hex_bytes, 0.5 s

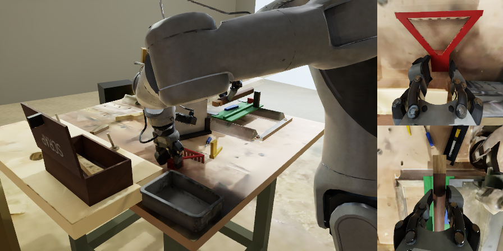R 145 303 1060, -32 87 -38, -76 0 65, 26. L -46 406 730, 15 97 19, 78 0 -63, 35. Camera 427, 0 37 93, 100 0 0

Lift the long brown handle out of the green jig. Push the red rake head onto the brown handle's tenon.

800800800800800800FFF86C8066327F87FF7FFFFF
